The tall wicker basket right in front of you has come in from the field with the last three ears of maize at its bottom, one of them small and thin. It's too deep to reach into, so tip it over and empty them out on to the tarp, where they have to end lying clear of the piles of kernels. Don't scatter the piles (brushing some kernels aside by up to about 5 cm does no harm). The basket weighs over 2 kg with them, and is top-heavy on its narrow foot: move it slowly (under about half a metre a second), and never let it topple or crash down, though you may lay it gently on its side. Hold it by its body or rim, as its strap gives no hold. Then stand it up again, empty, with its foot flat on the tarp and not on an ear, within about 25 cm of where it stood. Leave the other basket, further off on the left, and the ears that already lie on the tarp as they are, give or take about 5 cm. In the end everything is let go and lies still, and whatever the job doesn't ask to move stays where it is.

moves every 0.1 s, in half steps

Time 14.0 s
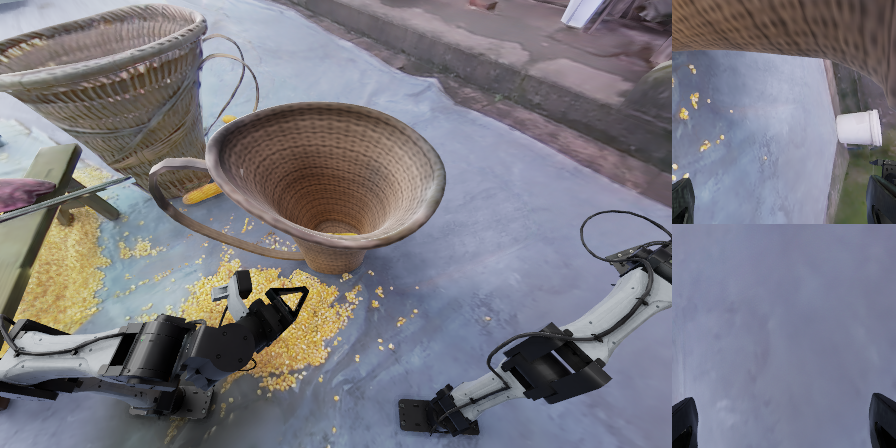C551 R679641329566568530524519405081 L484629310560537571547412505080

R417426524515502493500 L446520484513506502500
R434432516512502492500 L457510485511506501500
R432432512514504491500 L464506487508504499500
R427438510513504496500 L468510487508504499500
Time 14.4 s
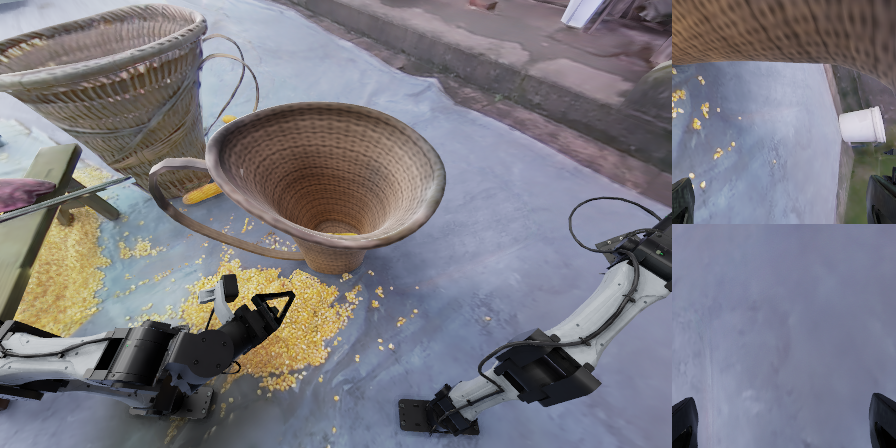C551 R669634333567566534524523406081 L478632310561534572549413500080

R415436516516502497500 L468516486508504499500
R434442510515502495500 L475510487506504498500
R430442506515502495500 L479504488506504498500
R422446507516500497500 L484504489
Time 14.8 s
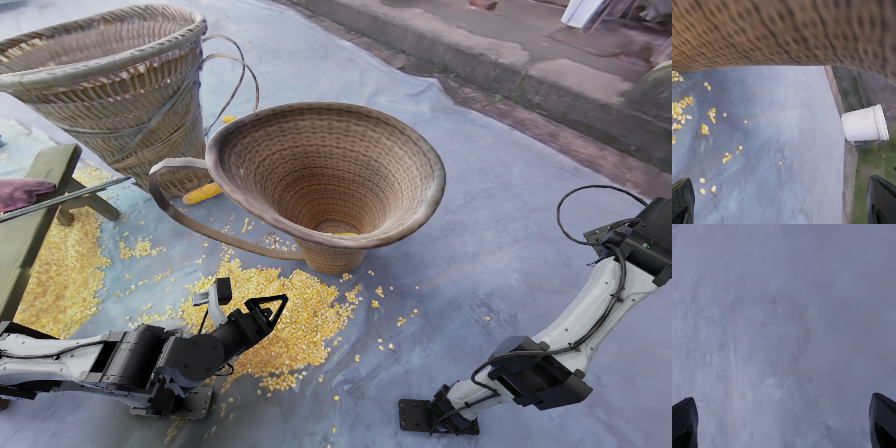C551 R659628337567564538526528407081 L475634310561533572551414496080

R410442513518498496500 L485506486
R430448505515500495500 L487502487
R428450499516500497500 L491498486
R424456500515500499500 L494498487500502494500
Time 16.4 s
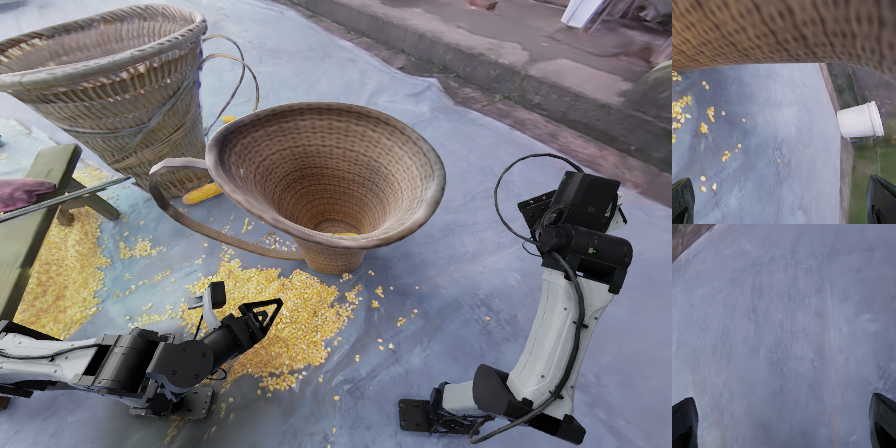C551 R613611346553556564539551423081 L473634308563530572549413494080

R410476490516488509500
R434478484513492508500
R437480481512492511500
R428482482512490511500
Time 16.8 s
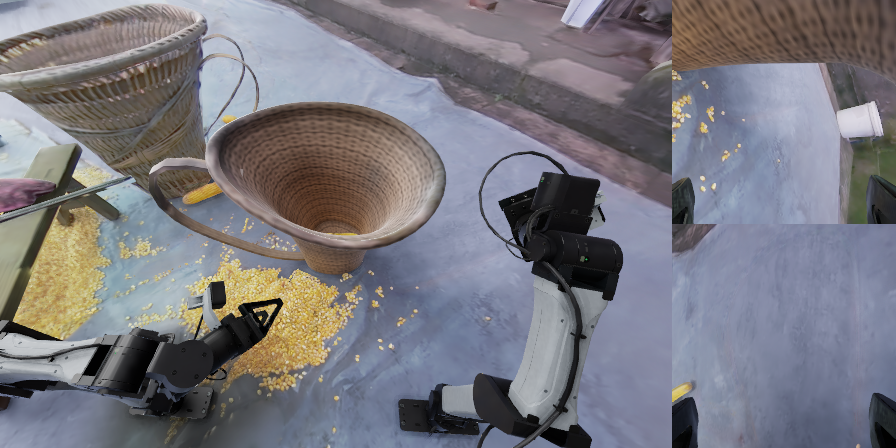C551 R601609347545555570542556429081 L473634308563530572549413494080

R411480486513484513500
R437482481512490511500
R441484480510490511500
R430488479508486512500
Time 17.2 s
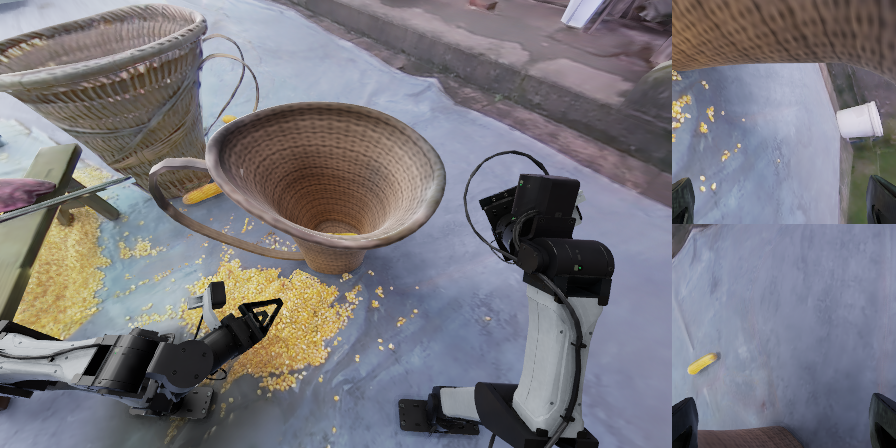C551 R589608347534555577545562436081 L473634308563530572549413494080

R413488481509482514500
R441488480508488512500
R443488475508490512500
R434490474506486513500
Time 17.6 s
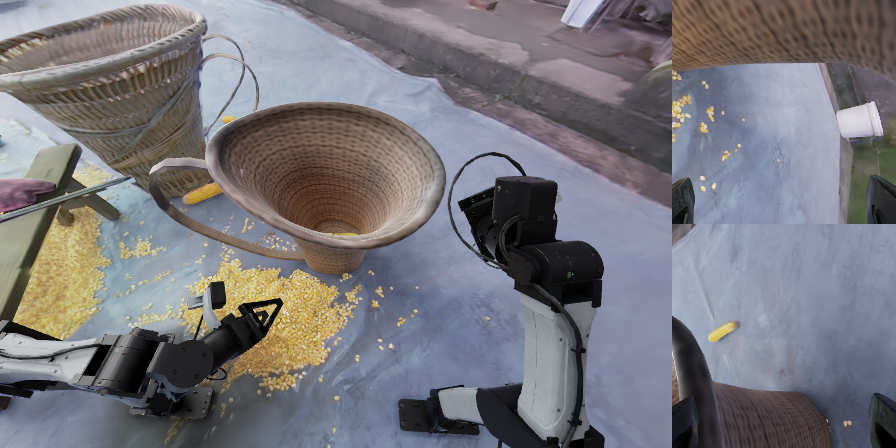C551 R576607347522555581548566442081 L473634308563530572549413494080

R419490472505480515500
R445492474504488513500
R451494474504488511500
R454496475501488510500
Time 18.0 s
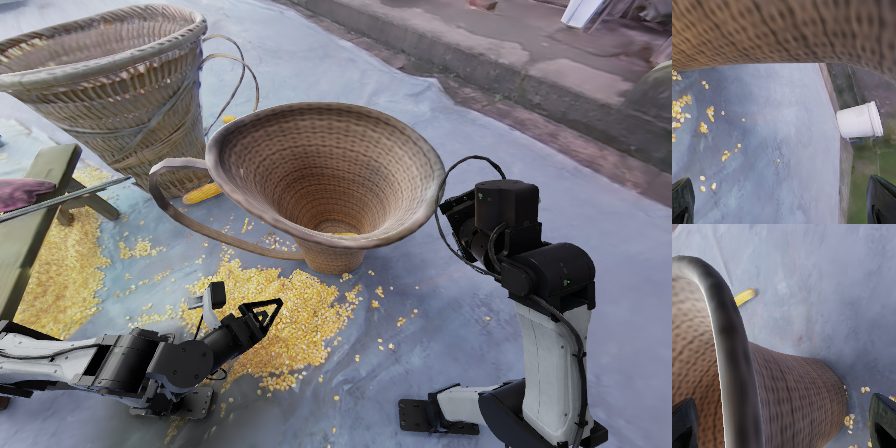C551 R566607345511554583549570448081 L473634308563530572549413494080

R453498474501488510500
R460496475501490508500
R467498477501492508500
R475496481502494506500
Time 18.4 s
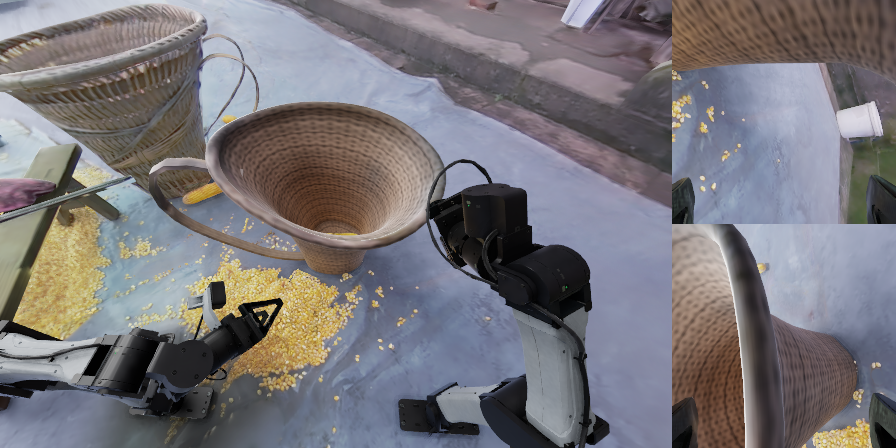C551 R557607343501555584550572452081 L473634308563530572549413494080

R484498484
R489498485501498502500
R489498485501498502500
R489500485501496502500
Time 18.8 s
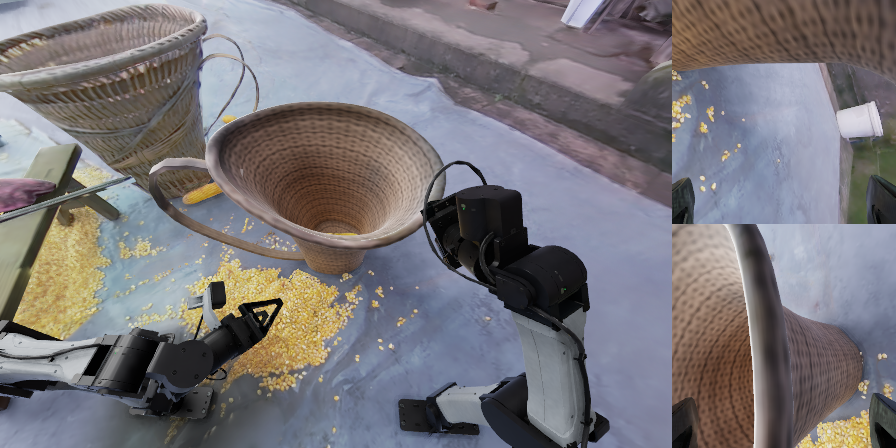C551 R554607342498555584550573454081 L473634308563530572549413494080

R487500485499496503500
R485502486499496503500
R489500487
R494502489
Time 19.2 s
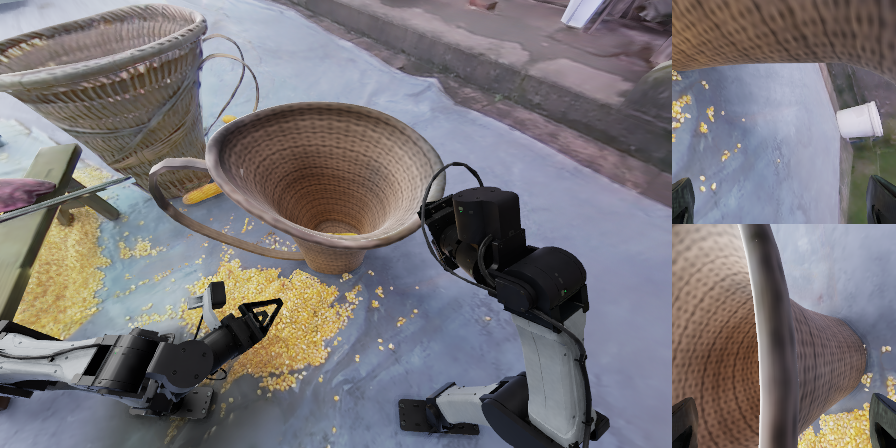C551 R552606341496555584550574454081 L473634308563530572549413494080

R499502492
R499502492
R499502492
R499502492
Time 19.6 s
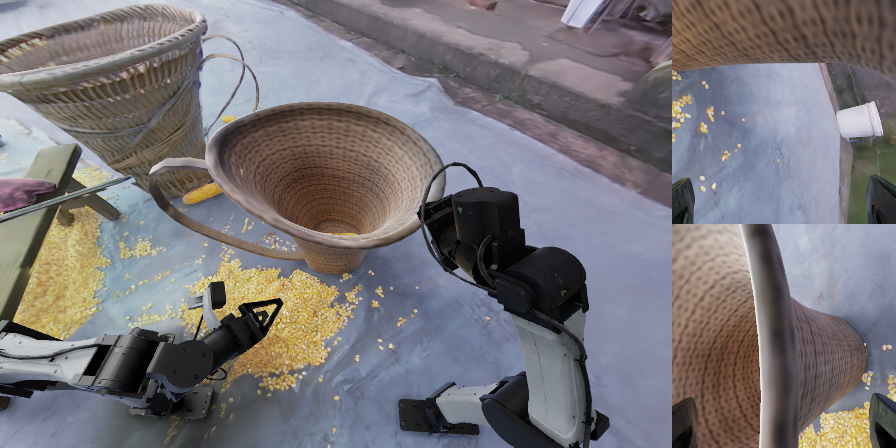C551 R552607341495555584550574454081 L473634308563530572549413494080

R502502493
R504500494
R503500495
R503500495
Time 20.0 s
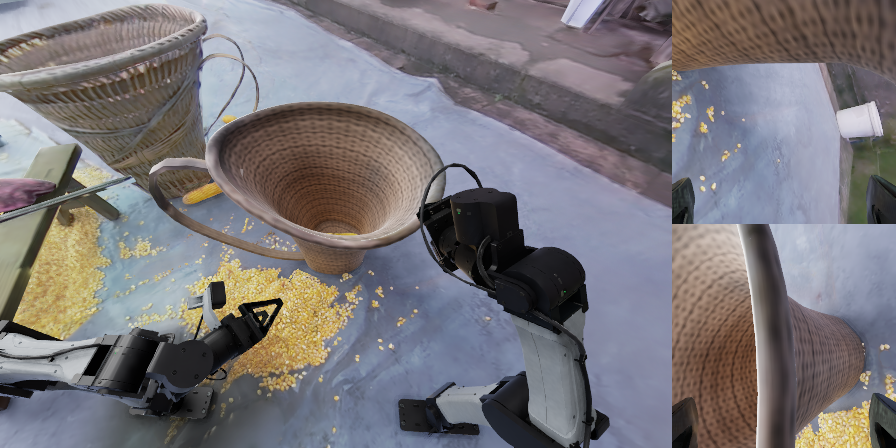C551 R552607341496555583550573454081 L473634308563530572549413494080

R503500495
hold
hold
R499506503
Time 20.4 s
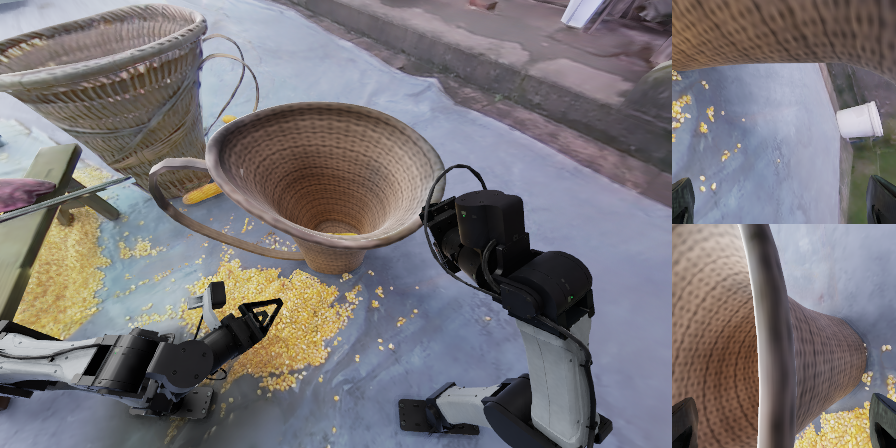C551 R552606340496554584550574455081 L473634308563530572549413494080

R497506505
R497506503
R497506503
R497504503
hold
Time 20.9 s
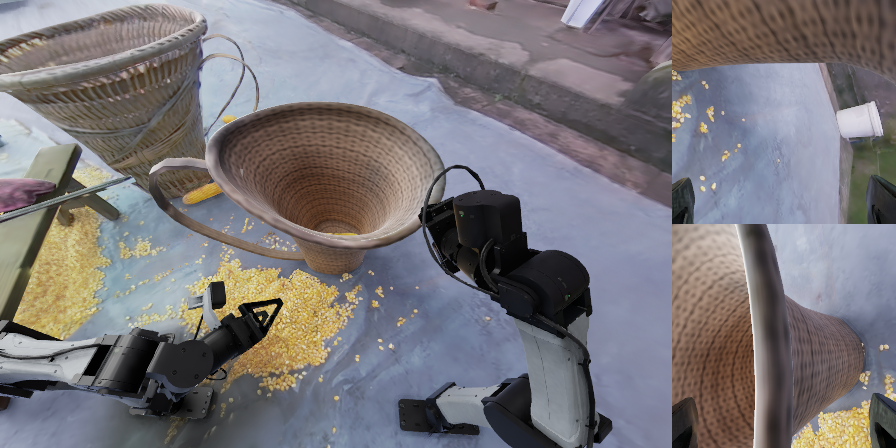C551 R552607340496555584550573454081 L473634308563530572549413494080

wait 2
R494516525494500494495
R491530543489500487495
R492526540490500489500
R496524537491498486500
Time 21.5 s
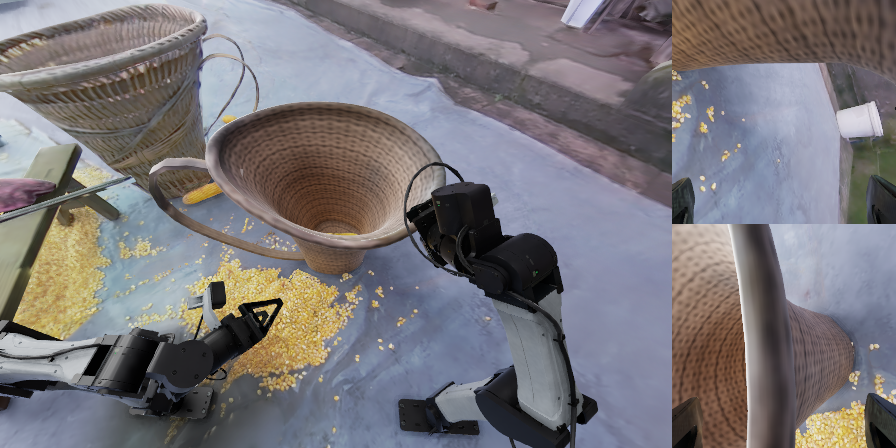C551 R549612346498560580554568450076 L473634308563530572549413494080

R501518534494498487500
R503516533494498487500
R503510528496498489500
R504506524497498491500
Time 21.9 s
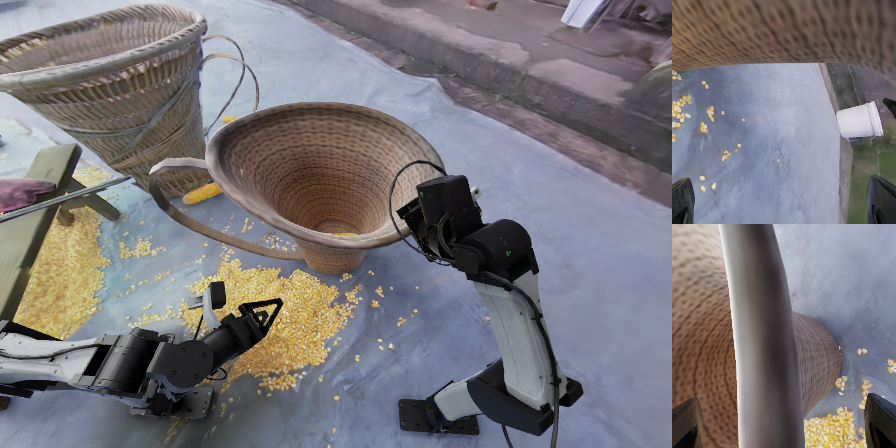C551 R548616351502565576558561447076 L473634308563530572549413494080

R506500519499500492500
R506500519500500494500
R508500516500500494500
R508500516500500494500
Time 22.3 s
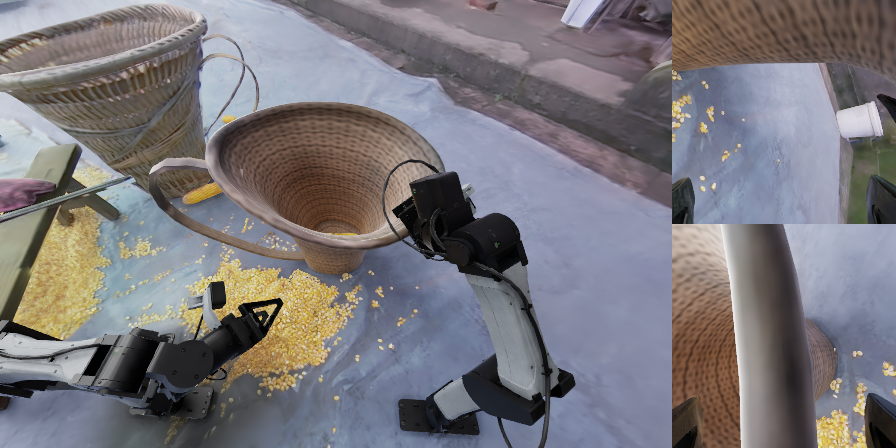C551 R547618353503566575561558446076 L473634308563530572549413494080

R508498518500500494489
R508500518500502494489
R506500519501502496494
R506502517499502496460
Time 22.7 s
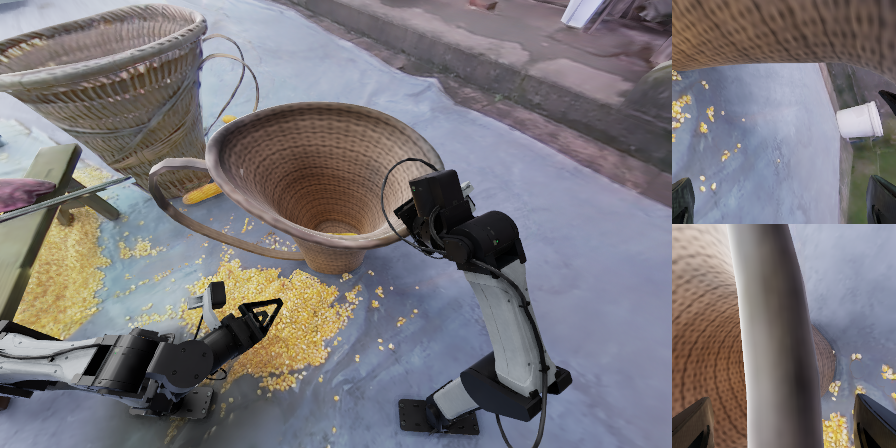C551 R547618353503566575561558446056 L473634308563530572549413494080

R505504515499502496460
R505504515499502496460
R504506513499500496473
R504506511497496492477
